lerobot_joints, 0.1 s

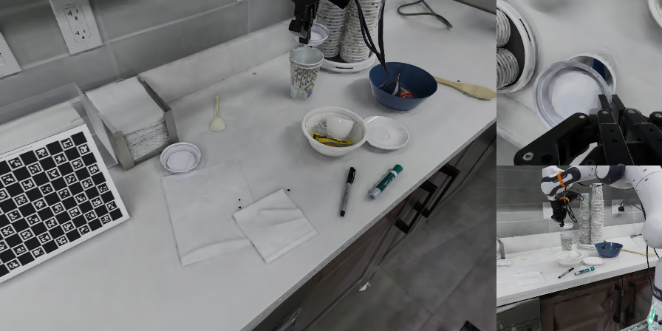R joints -1 40 11 -64 -26 109 -8, 777 12 194, 13 -28 -95, -39 87 -31, 8. Camera 268 605 579, 52 -43 -74, -63 -78 1
{"j1.pos": -0.9, "j2.pos": 40.5, "j3.pos": 11.2, "j4.pos": -64.4, "j5.pos": -26.5, "j6.pos": 108.8, "j7.pos": -7.8, "grip.pos": 10}

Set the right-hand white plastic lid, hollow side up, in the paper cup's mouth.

{"j1.pos": -0.9, "j2.pos": 40.5, "j3.pos": 11.2, "j4.pos": -64.4, "j5.pos": -26.5, "j6.pos": 108.8, "j7.pos": -7.6, "grip.pos": 0}
